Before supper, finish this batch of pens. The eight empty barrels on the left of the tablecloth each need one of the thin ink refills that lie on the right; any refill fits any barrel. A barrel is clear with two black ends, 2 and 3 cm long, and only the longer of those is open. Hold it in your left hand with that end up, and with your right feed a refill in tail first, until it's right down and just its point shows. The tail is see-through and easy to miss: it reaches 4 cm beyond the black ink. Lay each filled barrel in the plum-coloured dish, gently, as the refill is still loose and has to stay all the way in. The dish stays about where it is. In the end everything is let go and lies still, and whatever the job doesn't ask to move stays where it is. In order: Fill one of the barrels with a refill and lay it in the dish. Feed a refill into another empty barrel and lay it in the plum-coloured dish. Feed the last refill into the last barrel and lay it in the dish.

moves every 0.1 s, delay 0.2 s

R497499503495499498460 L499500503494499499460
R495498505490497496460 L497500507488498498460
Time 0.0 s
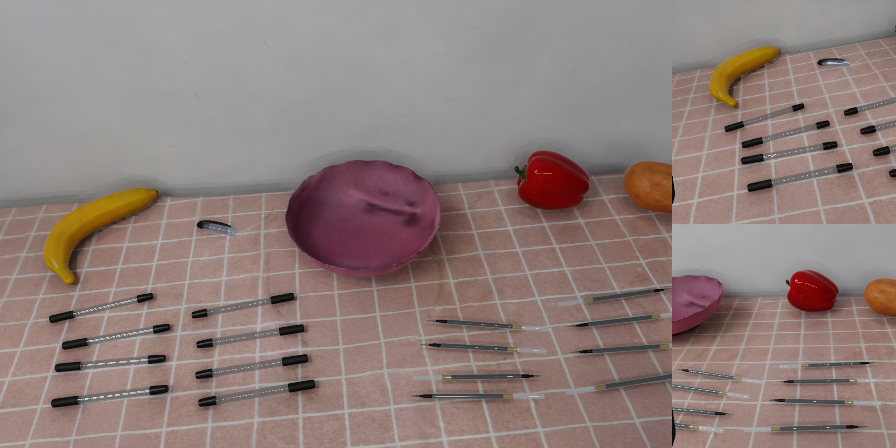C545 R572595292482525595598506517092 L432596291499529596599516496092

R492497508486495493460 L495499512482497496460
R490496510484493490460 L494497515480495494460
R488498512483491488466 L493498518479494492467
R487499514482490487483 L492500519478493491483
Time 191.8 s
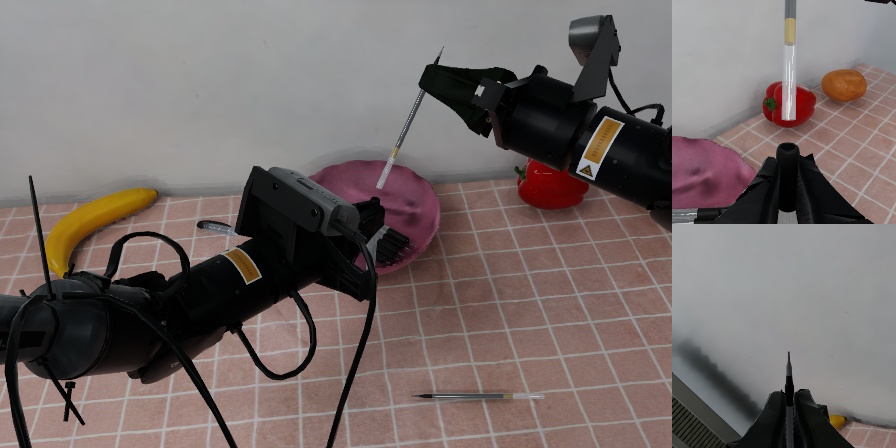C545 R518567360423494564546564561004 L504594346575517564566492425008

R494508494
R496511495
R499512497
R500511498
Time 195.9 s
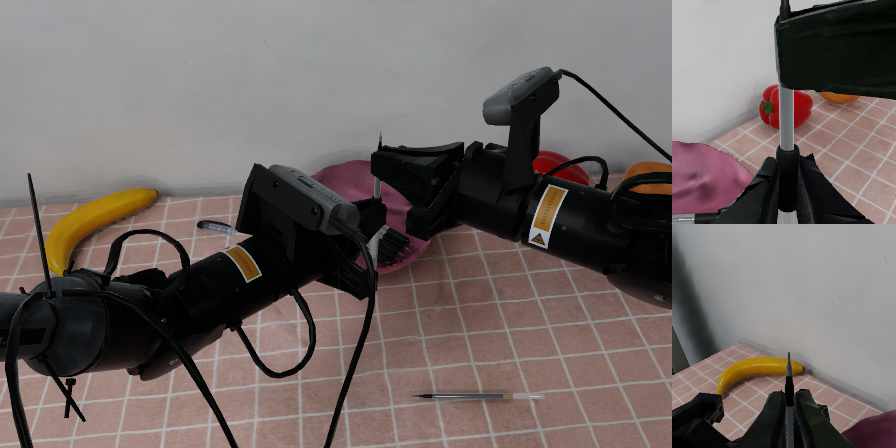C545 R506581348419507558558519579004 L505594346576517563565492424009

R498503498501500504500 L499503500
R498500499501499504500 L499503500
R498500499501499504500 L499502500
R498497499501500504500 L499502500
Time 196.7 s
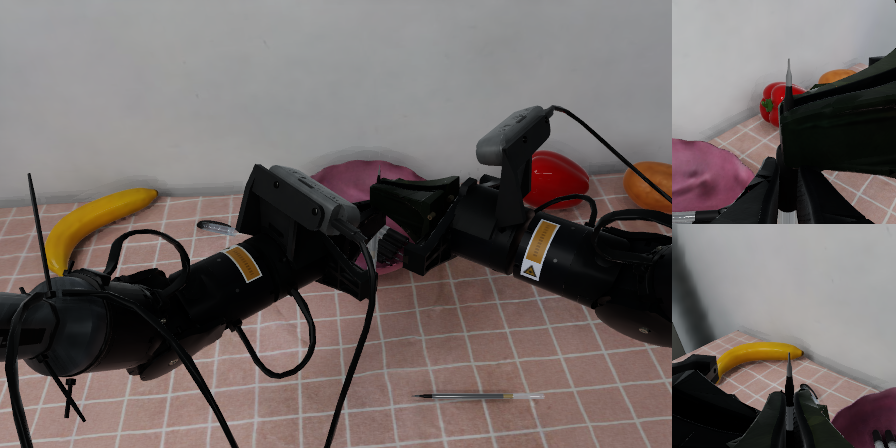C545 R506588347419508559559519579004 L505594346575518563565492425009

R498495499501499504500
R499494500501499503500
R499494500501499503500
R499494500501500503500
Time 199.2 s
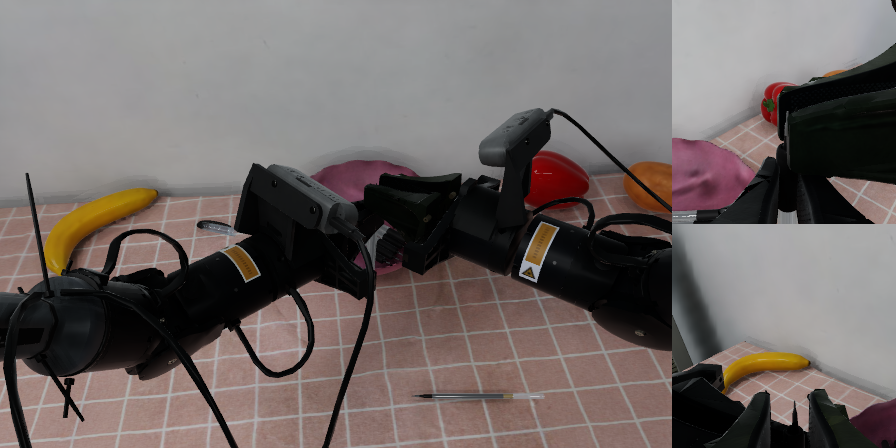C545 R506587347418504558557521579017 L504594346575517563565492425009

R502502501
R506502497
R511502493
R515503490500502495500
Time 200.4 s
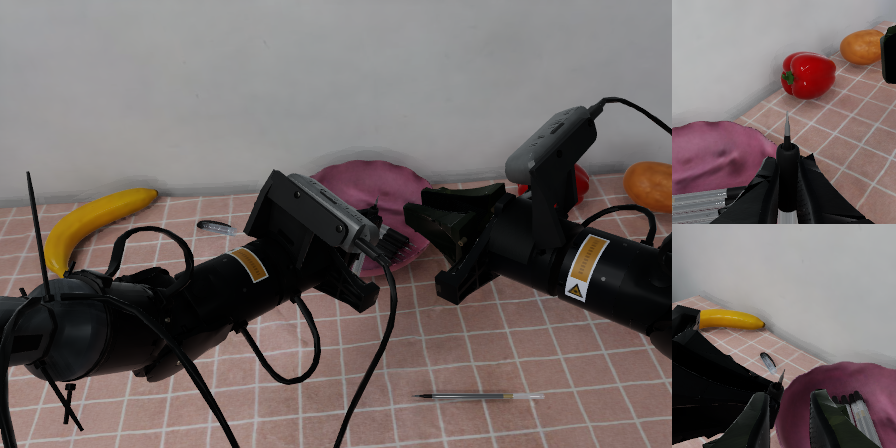C545 R516587339429522567568496573017 L503598346568530567566514427009

R520521486498504477500 L503501511508501523500
R521522485497503477500 L504502511507502523500
R522523484497502477500 L504503512506502524500
R522524483495501477500 L505506513504503524500
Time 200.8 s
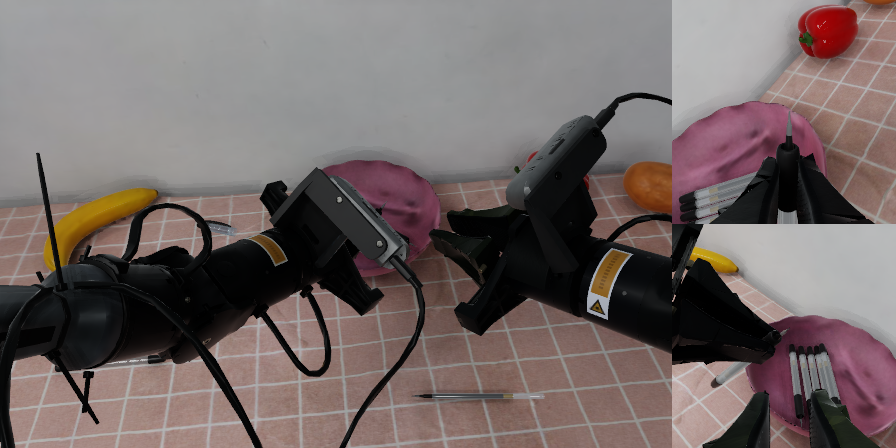C545 R521591335439537570568478570017 L503600349559542569558538428009

R522525483495501477500 L505511513502504525500
R523526483493500477500 L505514514500505524500
R523526482493499476500 L505516514500506525500
R523526482491498478500 L506516515499507524500
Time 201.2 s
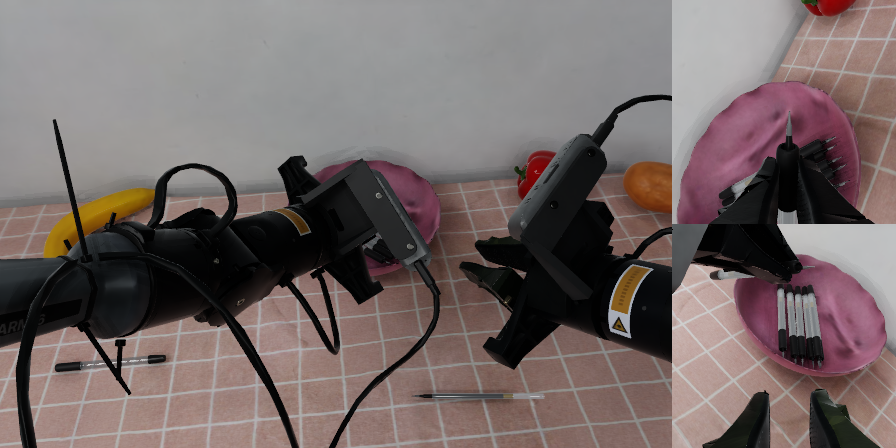C545 R528596330450553569561464571017 L503602354548554569543555428009

R522525482491497478500 L506516515498509525500
R521524482490496478500 L506517515496511524500
R521523483489495479500 L507517513495512522500
R519521484487495481500 L507518513494512521500
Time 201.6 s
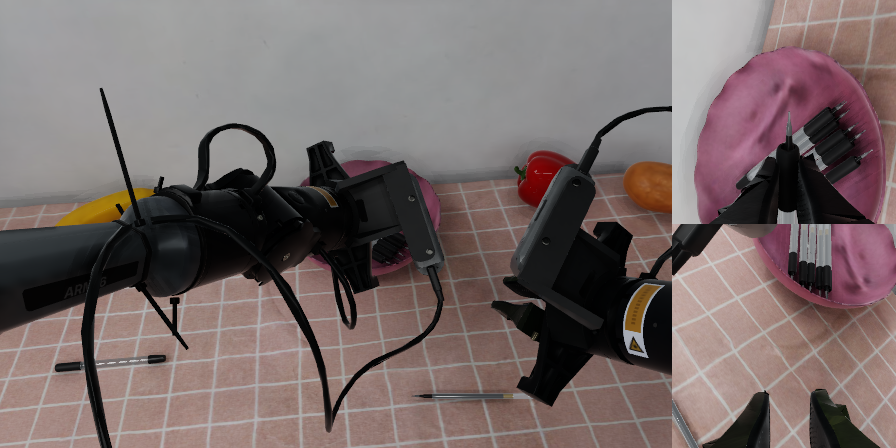C545 R534603324463569563549457576017 L504607359537567565519563424009

R517519485487494482500 L505519514494513521500
R516519485486494482500 L505519514493514519500
R516520485485494483500 L505519513492516518500
R516521486483494483500 L504519512491517516500
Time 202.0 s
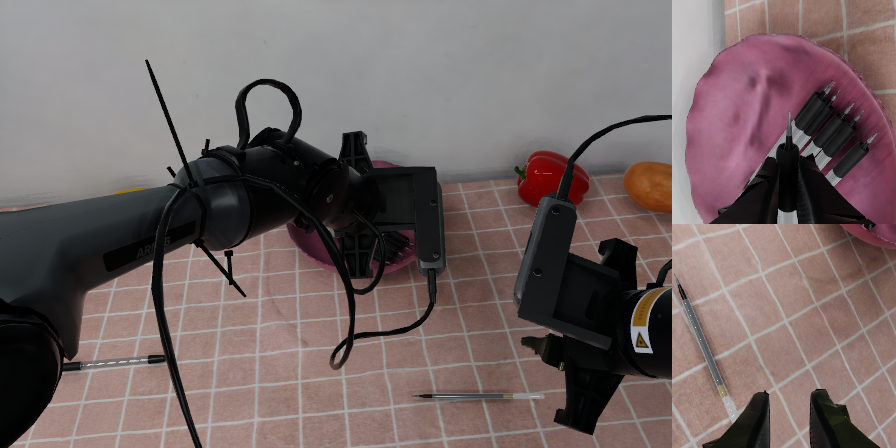C545 R539608319474582551534458584017 L507612364529578555492559420009

R515521486482494484500 L502519512491518515500
R515520487482494485500 L501519510491520513500
R515519487481494486500 L501519508491521511500
R513517488480494488500 L501518506492522509500
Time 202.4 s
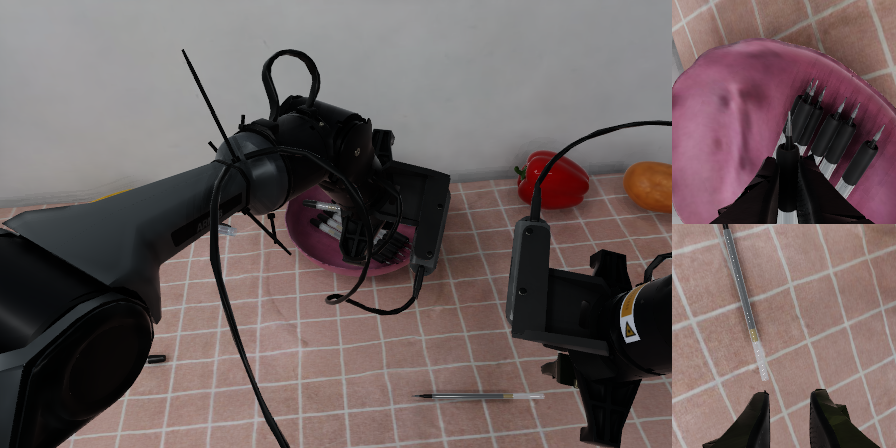C545 R543613316486592535521468592017 L508618368525587542465548420009

R512515489481494490500 L501516503493521507500
R509512491485496492500 L501512501495516505500
R508510492487497494500 L501510500496511503500
R507510493487497495500 L501509500497508502500
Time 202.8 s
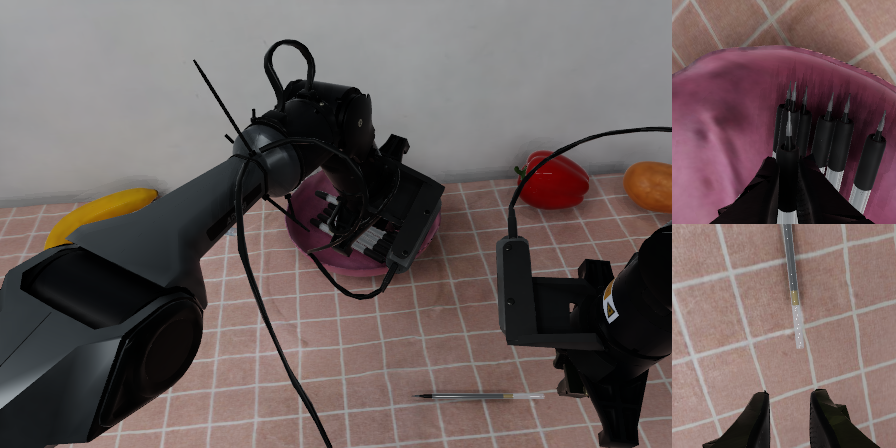C545 R545616313494598518510483598017 L508623371525592529444539427009

R507510493486497495500 L501509500497507501500
R507509494488497495500 L500509500497506501500
R507509493489498495500 L499508500498503501500
R506509494489498496500 L499507499
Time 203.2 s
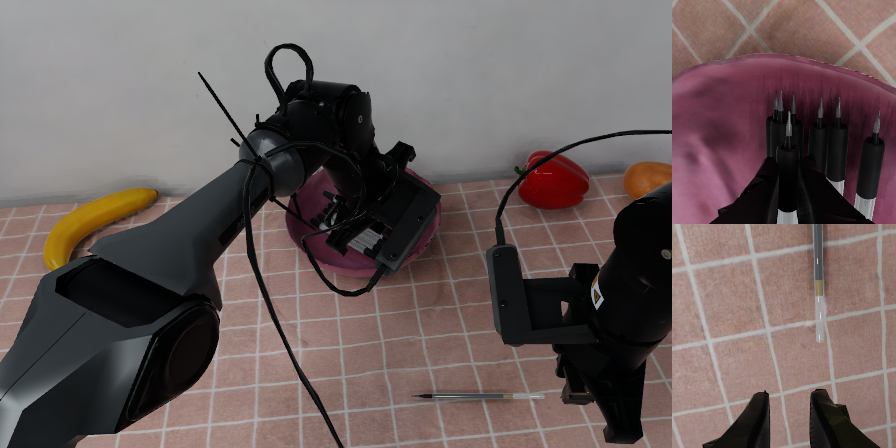C545 R546618313497600507506493600017 L509626371526593525437536431009

R505507495491499497500 L500505499
R505505495494500498500 L500504499
R504504495496501498500 L500503500
R504504496496501498500 L500503500
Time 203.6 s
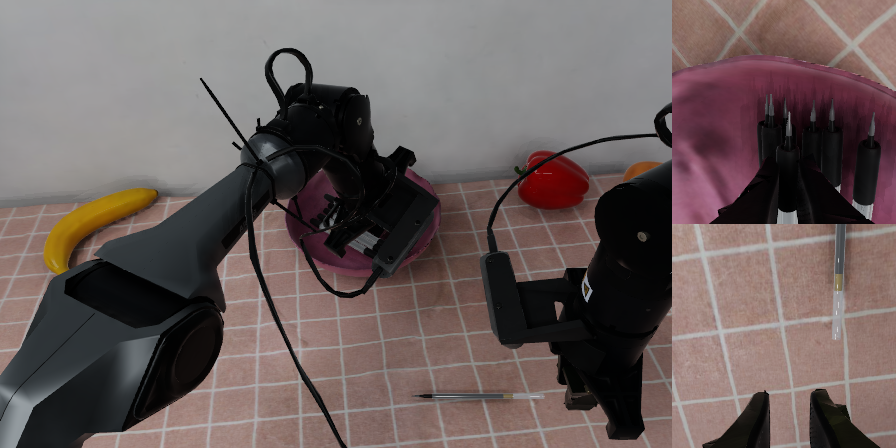C545 R547620312499600501503499600017 L509627371526594524436535431009

R504504496496501499500 L500502500
R504503496496501499500 L500502500
R503502497497501499500 L500502500
R502502498 L500502500
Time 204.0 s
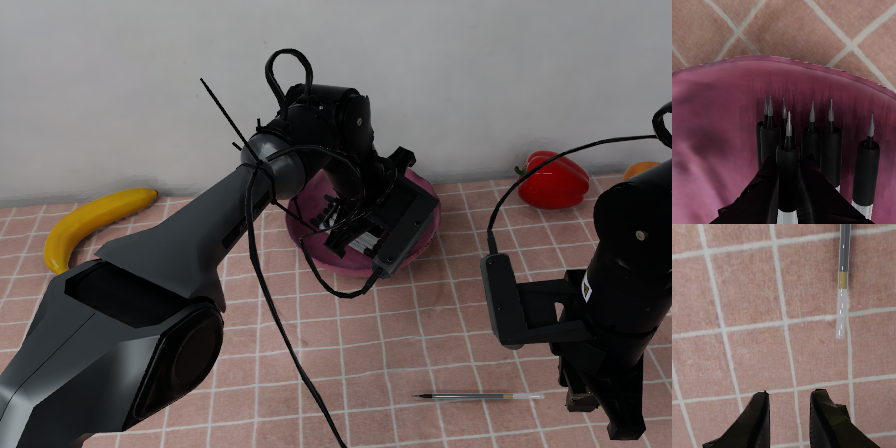C545 R547620312500600499503501600017 L509627371526594524436535431009

hold
hold
hold
hold
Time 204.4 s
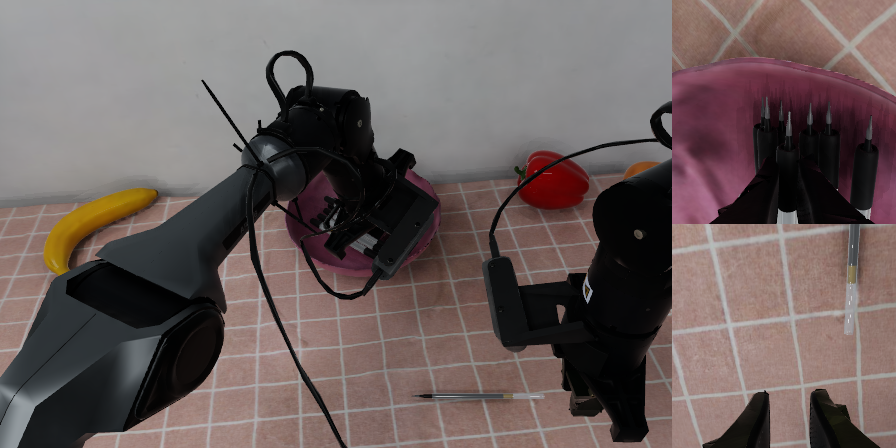C545 R548621311501600498504502600017 L509628371526594523436535431009

hold
L500500500500500499514
L500500500500500499511
L500500500500500500505
hold
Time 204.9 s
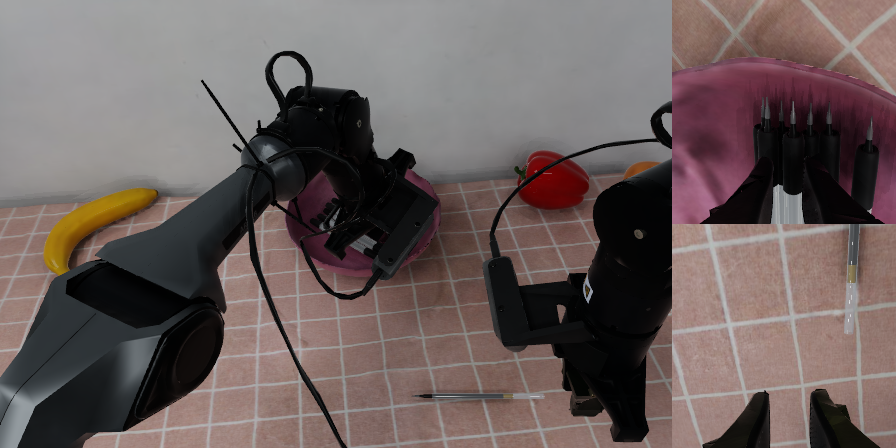C545 R548621311501600498504502600017 L509628371526594523436535431019

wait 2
R494492502502501501500 L499492499
R489485504504501502500 L498484498
R480486507504501502500 L486478493498496501500
R472488509503500502500 L475473489497492501500
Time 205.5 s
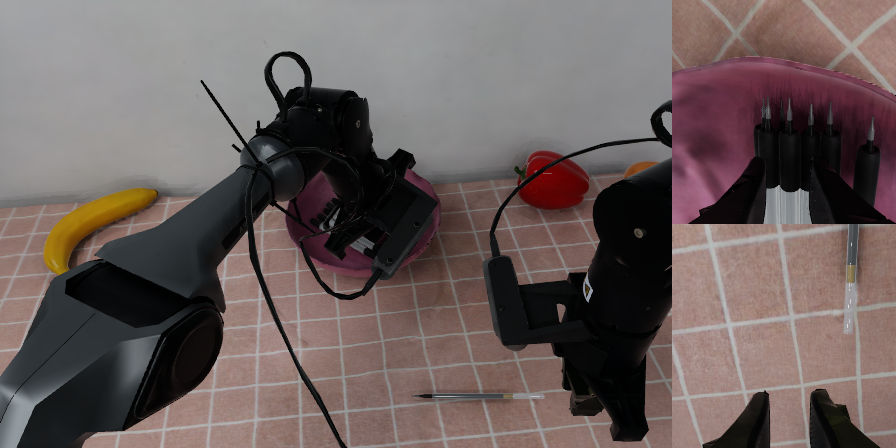C545 R547620312500600498505502600017 L509628371526594523436535431019

R472492509 L471473489497490501500
R474499508 L465481489497488502500
R475503507 L461488487496487502500
R474504507500499500500 L458492486496487503500
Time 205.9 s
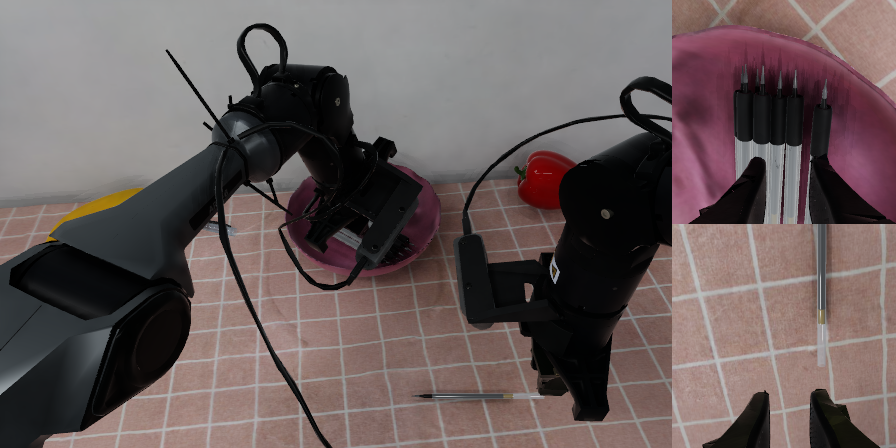C545 R538617316499600501505499600017 L499620366522595520443530423019

R480502505 L468494491497490502500
R480503505 L468495491497490502500
R479505506500499499500 L465496488497489502500
R476507508 L460497485496488502500
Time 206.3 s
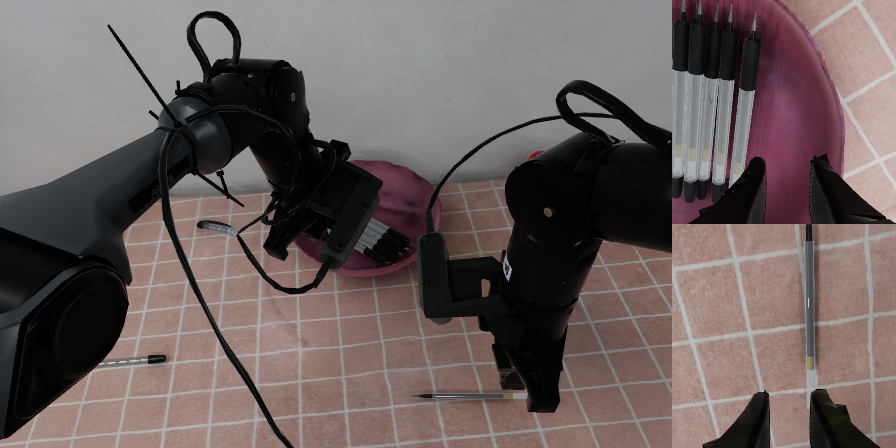C545 R532619318499600501505500600017 L489619362518597518451524416019

R481505506 L468496490498490502500
R482506505500499499500 L468497490498490502500
R481508506 L465499489497489502500
R478511507499499499500 L460500486496488502500
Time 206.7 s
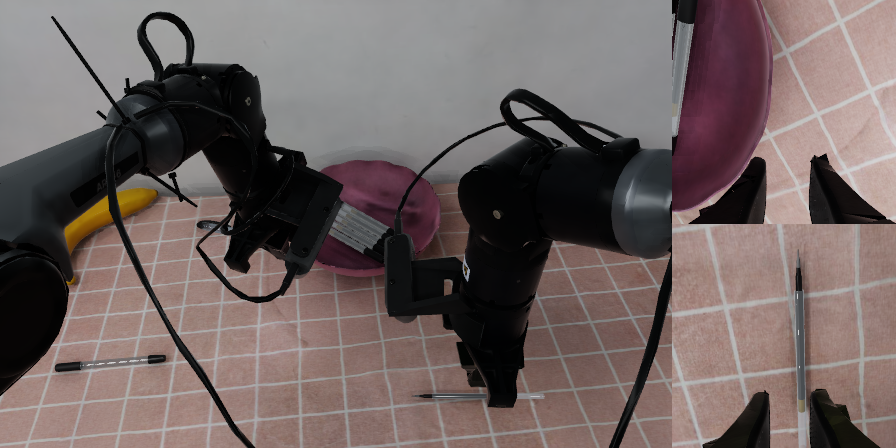C545 R525621320499600500505501600017 L477618357514598515460519410019

R483508505 L467499490497490502500
R488506503 L467500489498490502500
R492505501 L465500487498488502500
R493505501500499499500 L461501485497487502500
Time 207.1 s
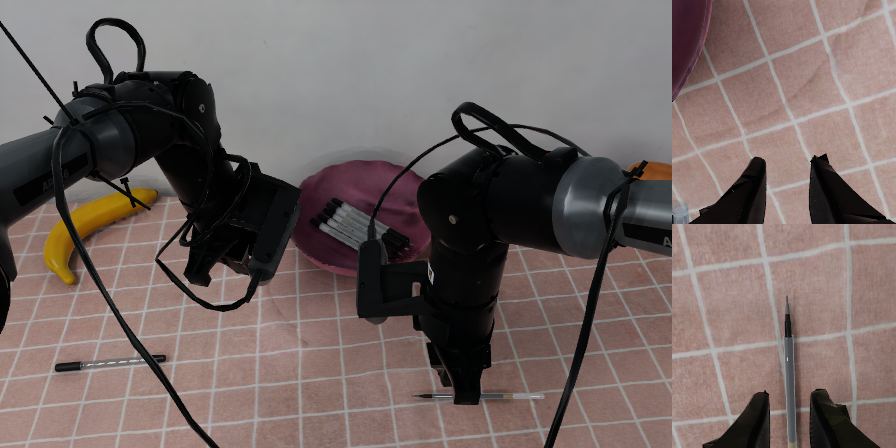C545 R520625322500600498505502600017 L466619353510599512471514405019

R494504501 L468501490498489502500
R495501501 L467501489498489502500
R497499501 L465502487497488502500
R497498500 L460503485497486502500
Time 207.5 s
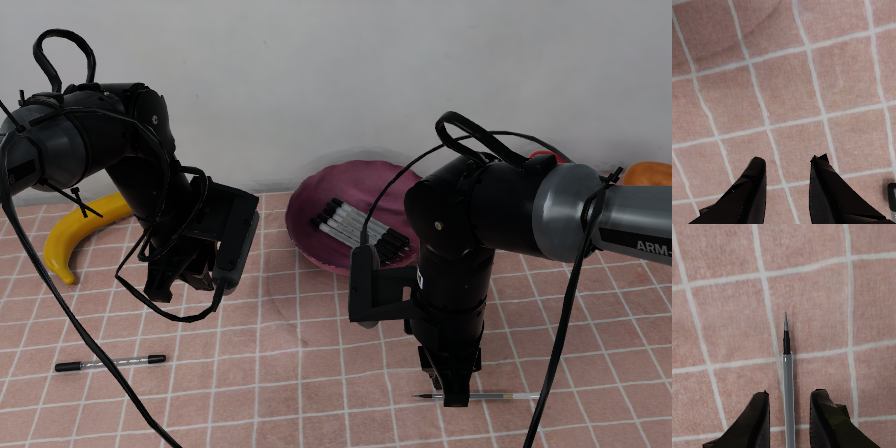C545 R519627322501600497505503600017 L455620348507599509483510402019

R498498500 L468502489498489502500
R498498500 L468503489498488502500
R498498500 L465504487498487502500
L460505485497485502500
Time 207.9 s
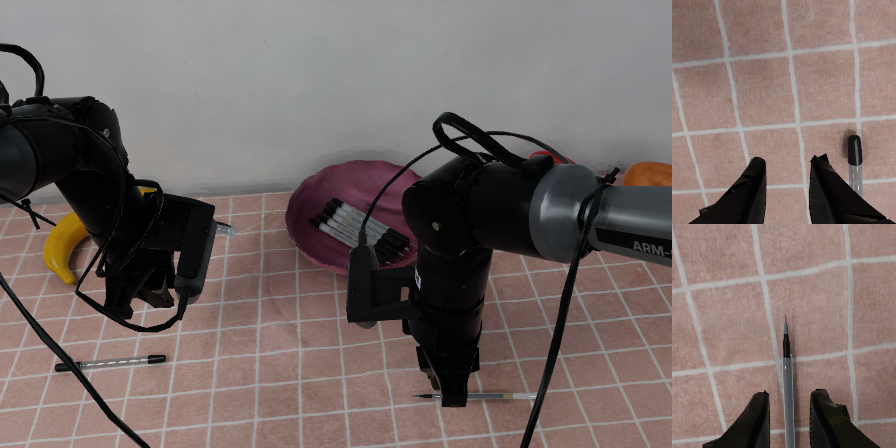C545 R519627322501600497504503600017 L444621344504600506496506400019

L469503489498489502500
L469504489498489502500
L469505488498488501500
L468505487498487501500
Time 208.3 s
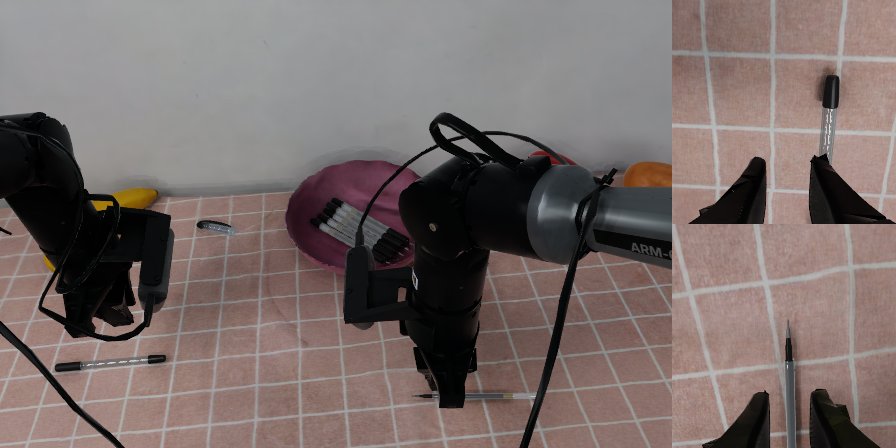C545 R518627322501600497504503600017 L433623340502600503510503401019

L470505488498489501500
L482502493499493501500
L486503494499495501500
L487504494499495501500
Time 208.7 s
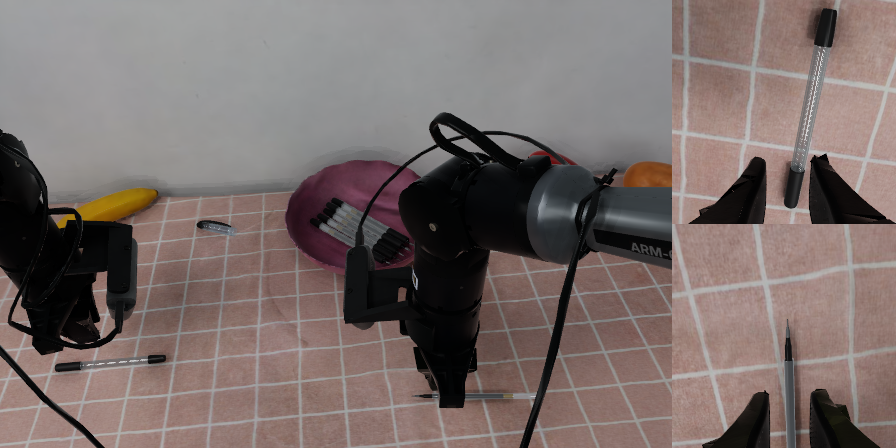C545 R518627322501600497504502600017 L423625336502600500523500403019

L486505494498495501500
L487504494498495501500
L489505495498496501500
L490506495498496501500
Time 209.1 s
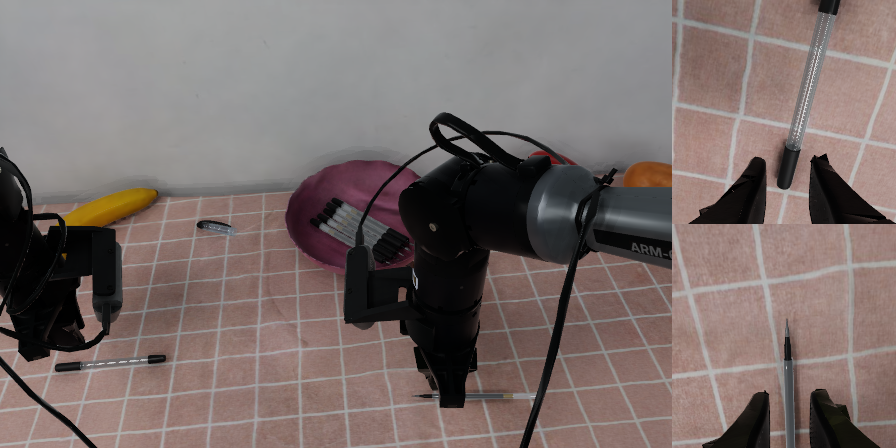C545 R518627322501600498504502600017 L420625335501600500527500404019

L490507494498496501500
L490508494497496501500
L492508494497497501500
L495507495498475500500
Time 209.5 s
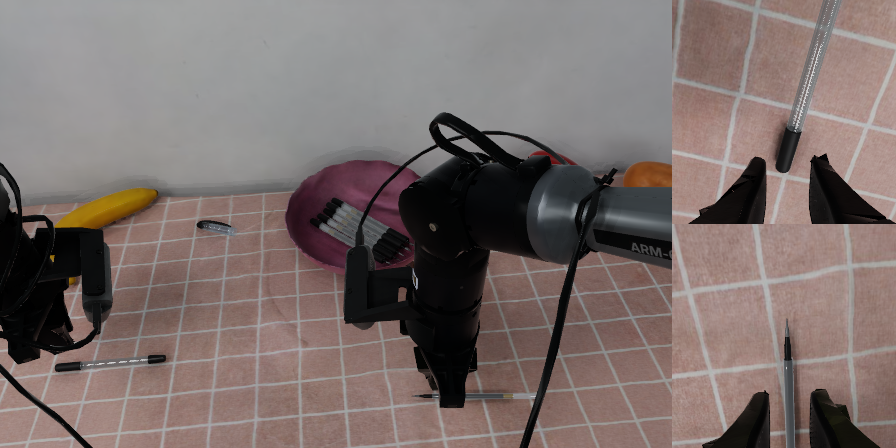C545 R518627322501600498504502600017 L417626334501600499531499405019

L497505497499452500500
L498505497499435500500
L499504498499429500500
L499504498499428500500
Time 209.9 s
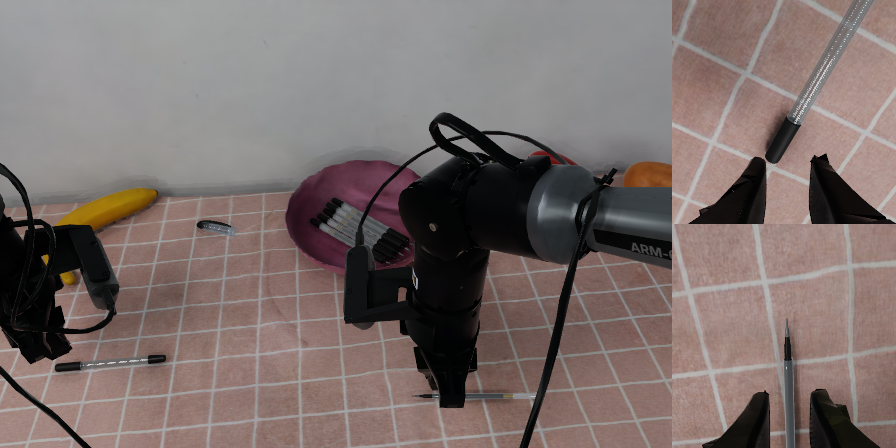C545 R518627322501600498504502600017 L417626333501600499567498425019

L499503498499428500500
L499503498499428500500
L500503498499428500500
L500503498499428500500
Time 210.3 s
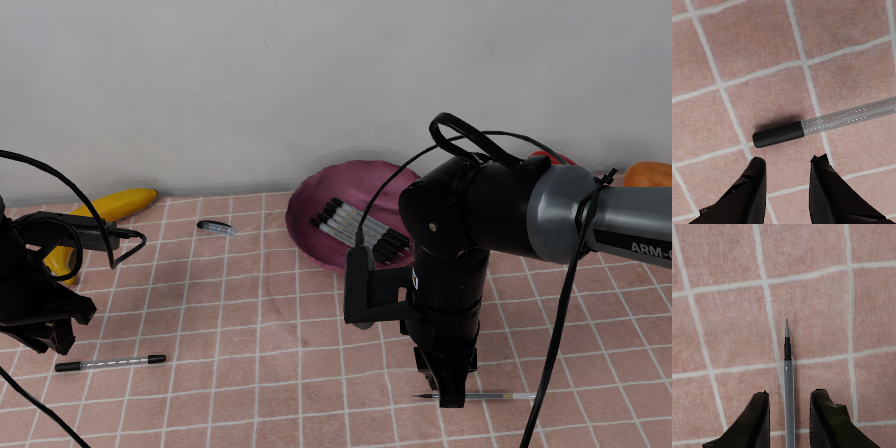C545 R518627322501600498504502600017 L417626333501600499600499498019

L500503498499428500500
L499503498499428500500
L500503498499429500500
L500503498499429500500
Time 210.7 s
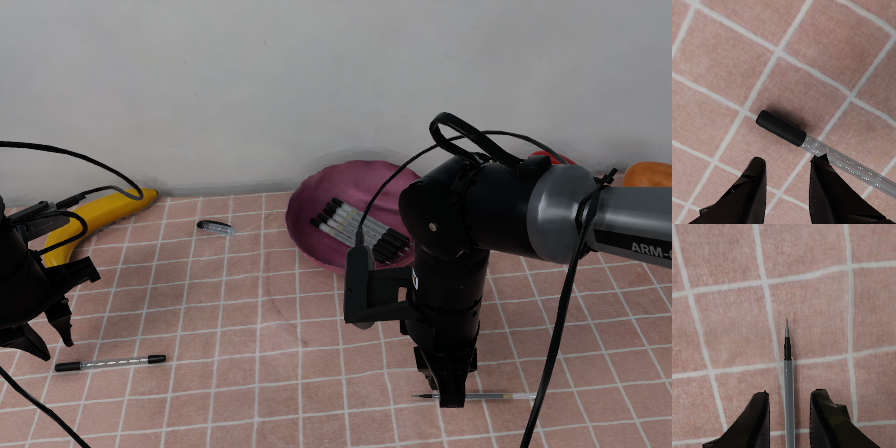C545 R518626322501600498504502600017 L417626333501600500569500572019

L500503499499428500500
L500503499499452500500
L500503499499475500500
L499503499499493500500
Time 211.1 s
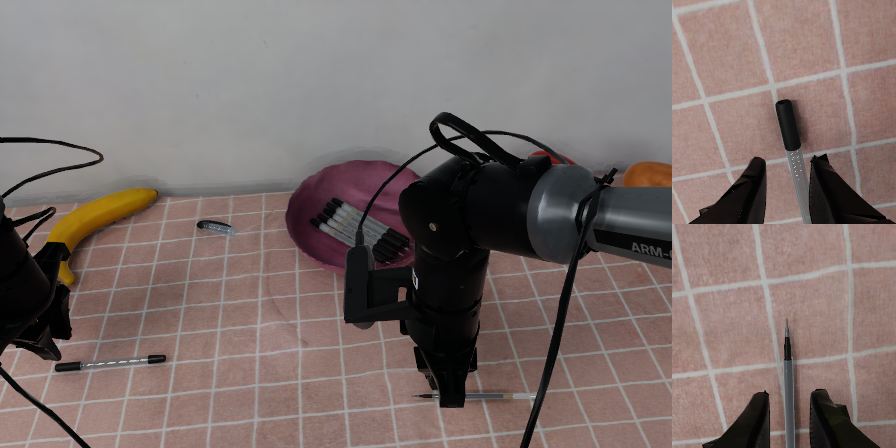C545 R518626322501600498504502600017 L418626333500600500499500600019

L500503499
L500503499
L500503499
L500503499
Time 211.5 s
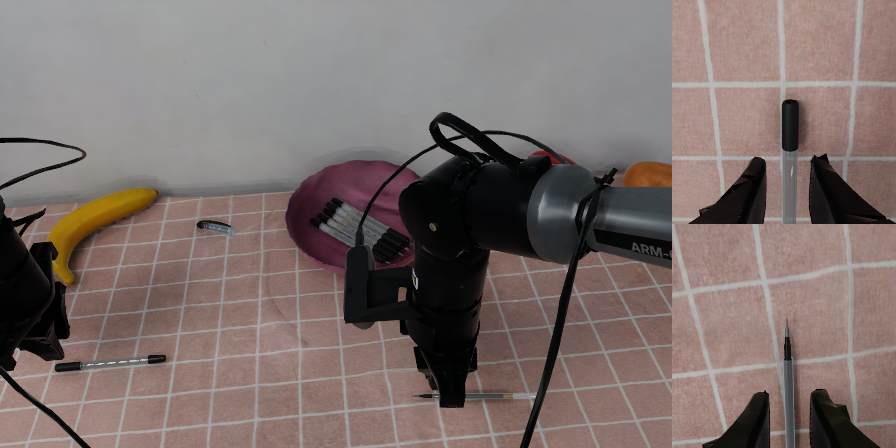C545 R518626322501600498504502600017 L418627333500600500494500600019

L500502500
hold
hold
hold
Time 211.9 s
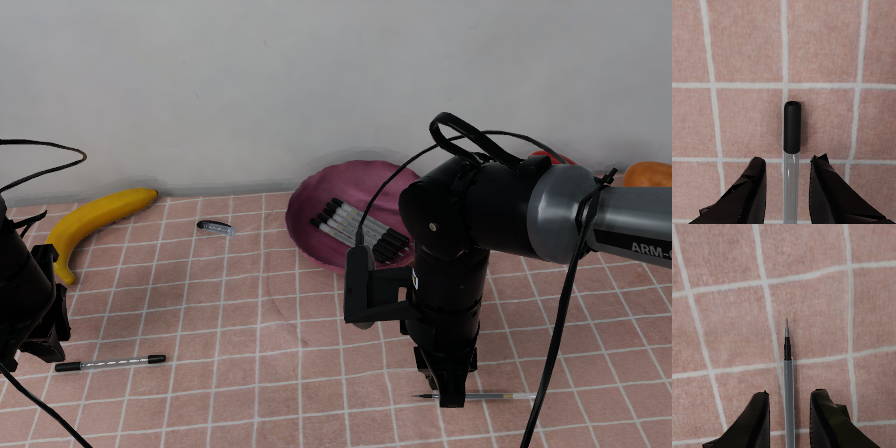C545 R518626322501600498504502600017 L418627333500600499494501600019

hold
R502509499 L500508501
R503516499 L500516501
R504521498500499500500 L500519501
R504521499 L500517499
R503520499 L500515498
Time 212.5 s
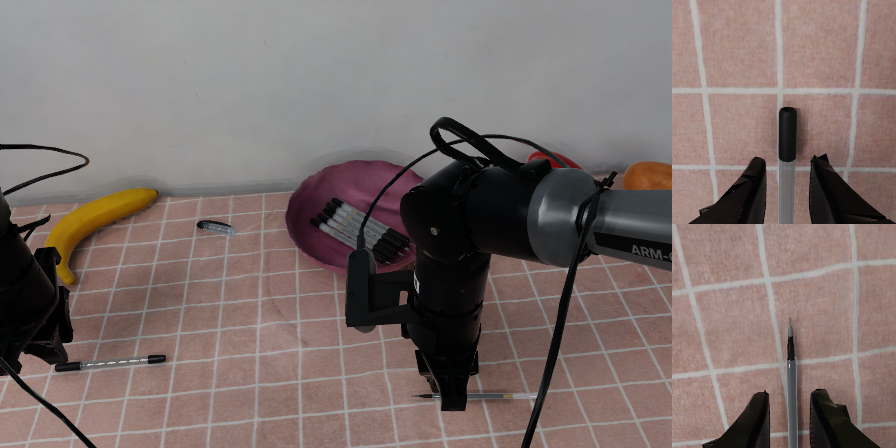C545 R519628321501600498504502600017 L417631334500600499494501600019

R502519499 L501513498
R502518500 L501512498
R502517500 L501511497
R502516499 L501509497
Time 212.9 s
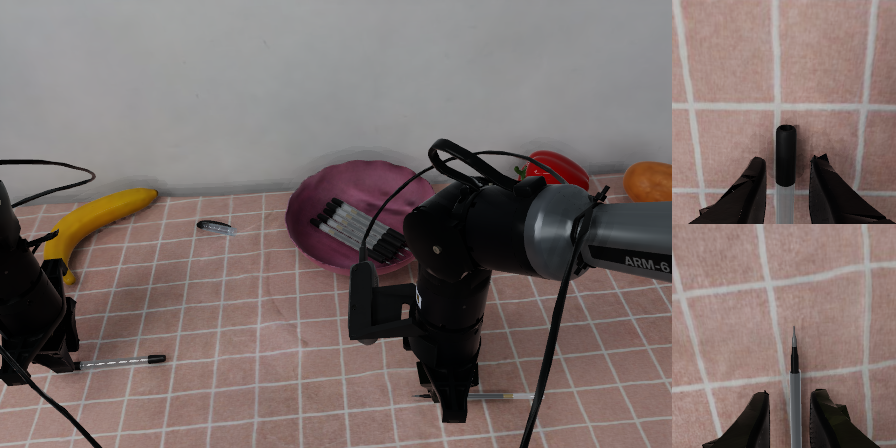C545 R519632321501600498504502600017 L417635334500600499493501600019

R502515499 L501509497
R502515499 L501509498
R502513499 L501507498
R503511499 L502505497
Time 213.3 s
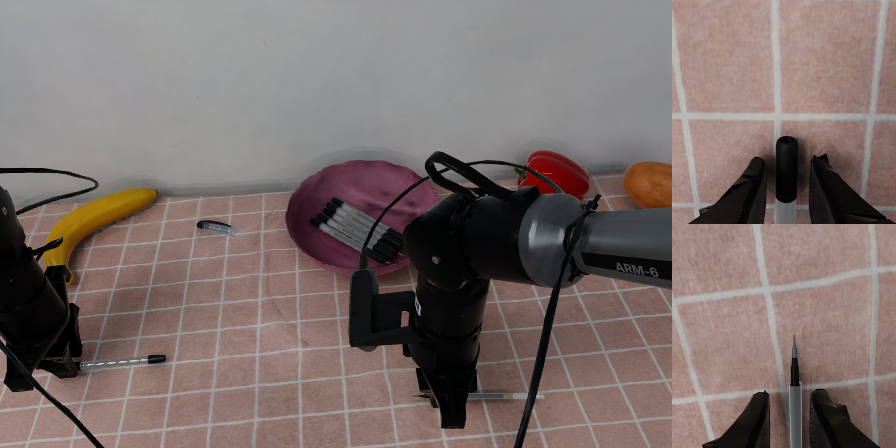C545 R519635321501600498504502600017 L417637334500600499493500600019

R503509499 L502503497
R502509499 L502502497
R502508499 L502502497
R502508499 L502502497
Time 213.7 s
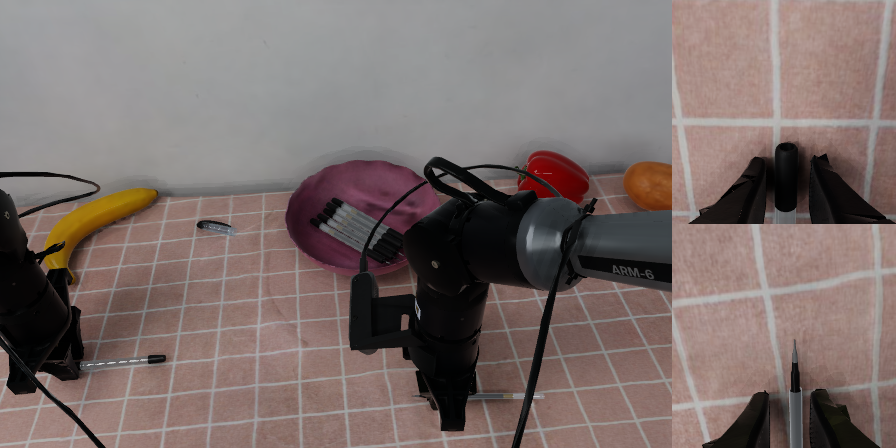C545 R519635321501600498504502600017 L417638334500600499493500600019

R502507499 L502502498
R502504500 L502502498
R501502501 L502502498
L502502498
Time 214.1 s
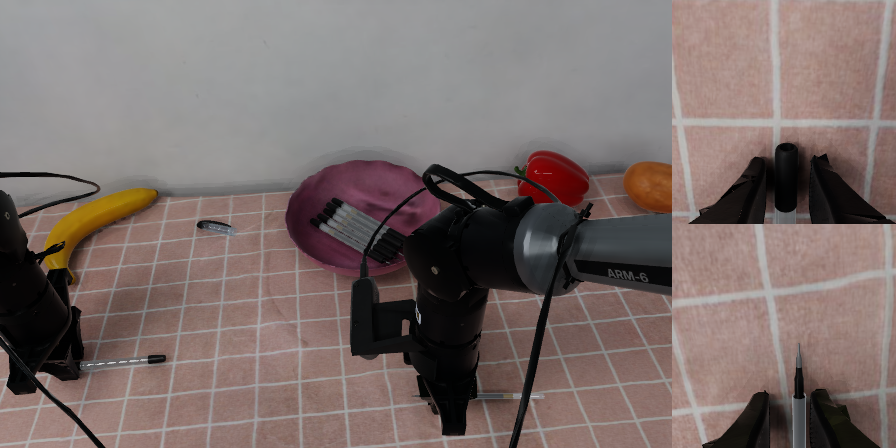C545 R519637321501600498503502600017 L417638334500600500493500600019

L501501498
L501501498
L501501498
R501501500500500500483 L501501498499501500480
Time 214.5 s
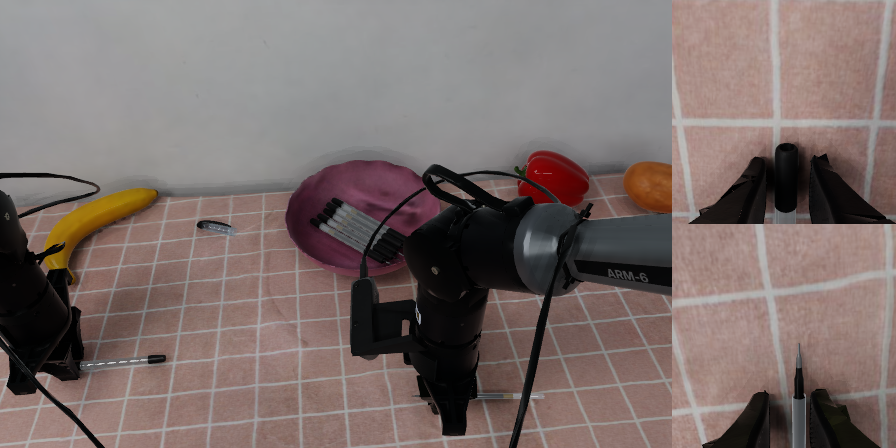C545 R519637321501600498503502600017 L417638334500600500493500600019

R501501500500500500483 L501501498499501500480
L501501496498501500492
L501501496498500500492
L501501496498500500492
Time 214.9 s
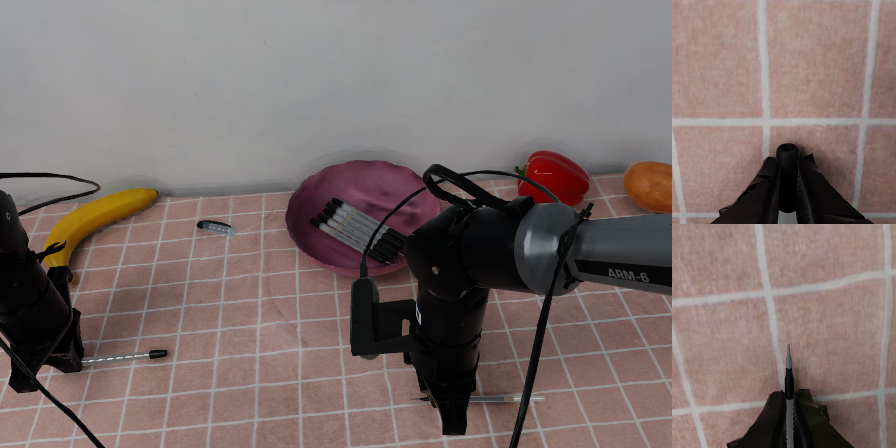C545 R519637321501600498503502600004 L417638335499600502493498600008

L501501496
R501493502504504502497 L506492497502505501492
R501485504509507504497 L511483498506508503492
R501479506514512506497 L517477501510514504492
R500474509517515508497 L519471511516518506492
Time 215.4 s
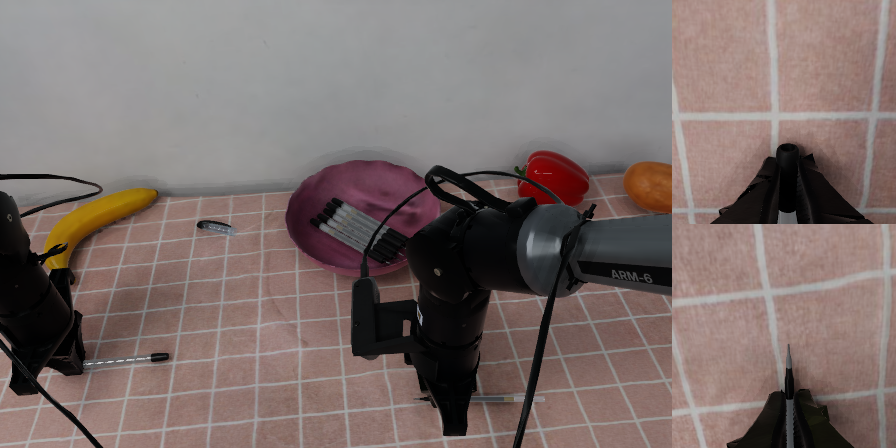C545 R520637321500600501505499600004 L420638332500600500497500600008

R496469511518516511497 L519469518519520507492
R495468512518515514497 L519470519520521507492
R493467512517515515497 L520472518520521506492
R493466512516515516497 L520472518520522506492
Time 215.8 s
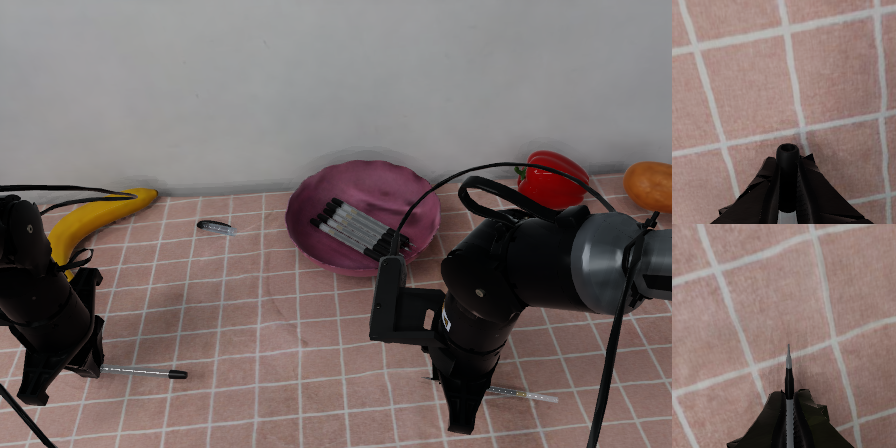C545 R522631324493598519523483596004 L428632331496599511518490598008

R494465513515514518497 L520473519520522506492
R495464514515514519497 L521473519520522506492
R495463515514514520497 L522472519520521506492
R496462516513514521497 L524472518520521505492
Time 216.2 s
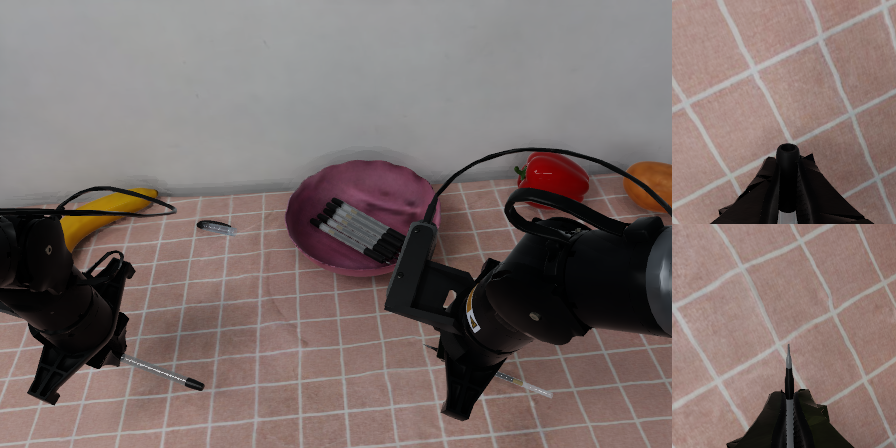C545 R522623327482591536542474587004 L435627331496596527542478588008

R497461517512513521497 L525471518521522505492
R497460517511513522497 L526471519521522504492
R497460517511512523497 L528470519521522504492
R497459517510511524497 L529469519521522503492
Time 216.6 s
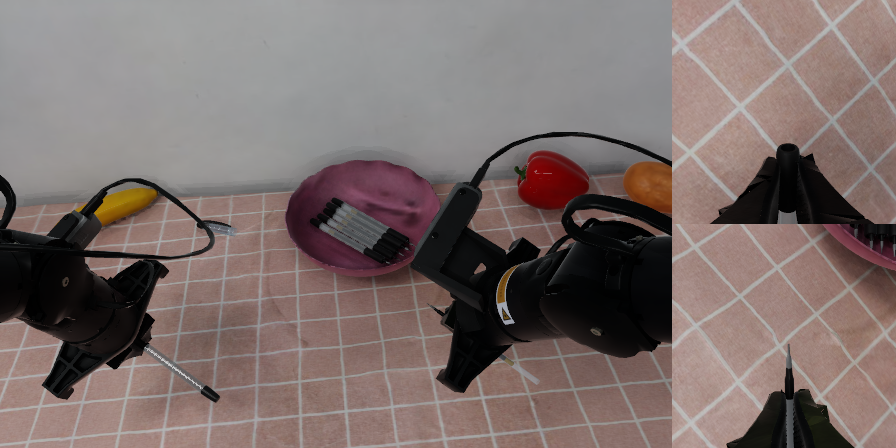C545 R523614332471581551560474576004 L443623332499591541563469571008

R497458517510510524497 L531469518521522503492
R497457517509510524497 L531468518521522503492
R497457517508510526497 L533468517522521503492
R498456517507510527497 L534467517522521502492
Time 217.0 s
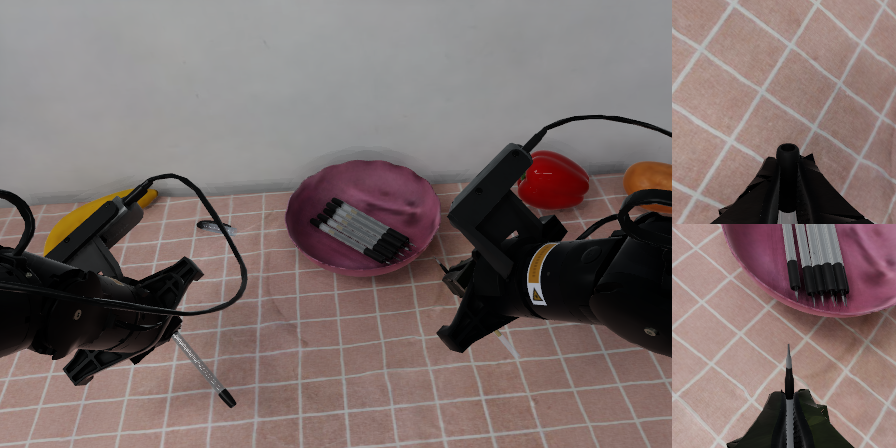C545 R523604338459566563575484564004 L453619334508583555581462545008

R498456517506508528497 L536466517522521501492
R498455517506506527497 L537466517522521500492
R497455516505504527497 L537465516522521501492
R497455516505503527497 L538465515523522501492
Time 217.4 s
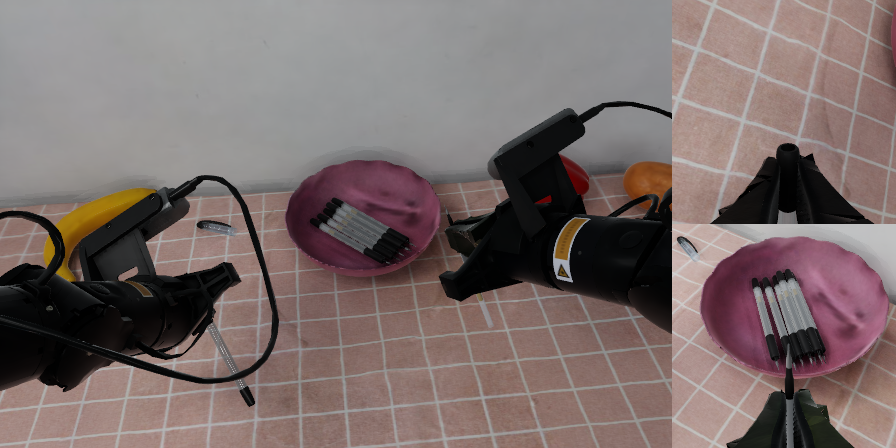C545 R524595344451552570583502556004 L462615336518575564589460522008

R496455516504501527497 L539465514523521501492
R496453517504500528497 L540464514523521500492
R495454518503498527497 L539465514523520500492
R495455518502497527497 L539468514522520499492
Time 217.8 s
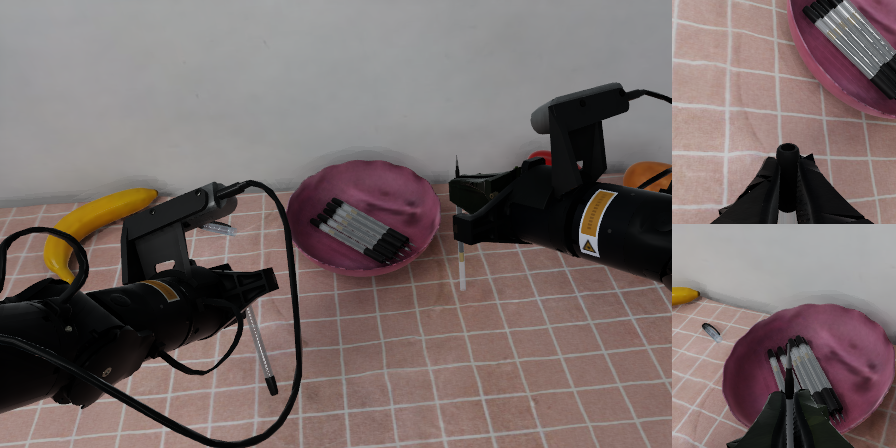C545 R525586349442535574582525552004 L473609338532563570592462492008

R495455518501495527497 L539470513523521500492
R495454518501494526497 L540469512523520500492
R494454519501492525497 L540468512524520499492
R493454519502490524497 L538467513524519498492
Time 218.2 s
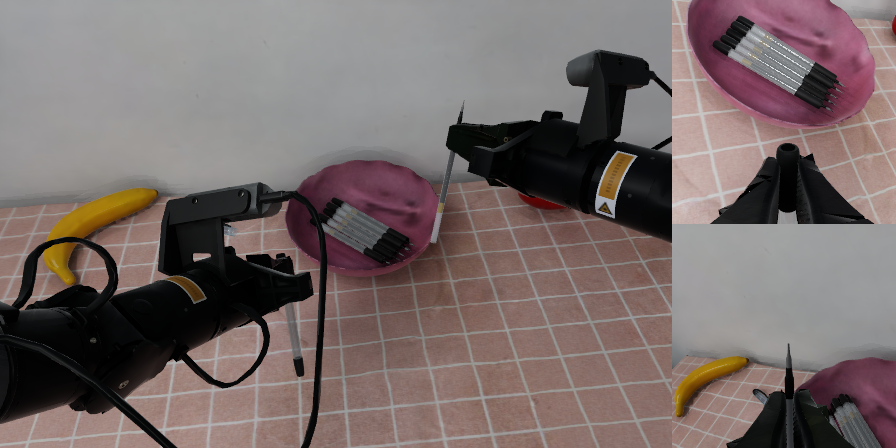C545 R524576356433517572569548554004 L484606339547552572588467466008

R494464512502492517497 L528469513519514497492
R491471508502492512497 L527469512519513497492
R489476506502493509497 L527469512520513496492
R490478505502494507497 L523471511518512496492
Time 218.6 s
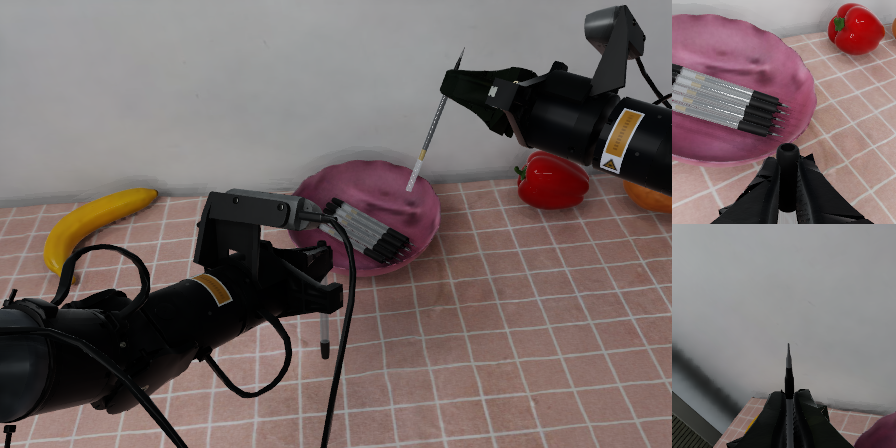C545 R522567361424503565552562559004 L493603341559540570580476445008

R491486500503497505497 L522471510518511496492
R492491496503499503497 L519472510518510496492
R492494494503500502497 L517472511517509496492
R492496494502500502497 L514473511516508496492
